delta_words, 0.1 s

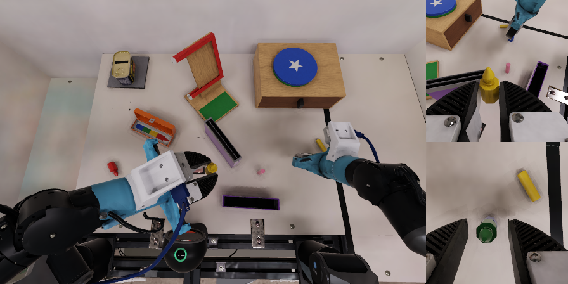R 274 540 107, 2 94 34, 100 0 -6, 43. L -14 387 52, 75 58 33, 40 -1 -91, 20. Camera 585, -1 96 28, 100 1 0

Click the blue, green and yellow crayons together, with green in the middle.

R up 3 near 1 tipaway 0 open 1 L right 0 tipaway 0 close 12
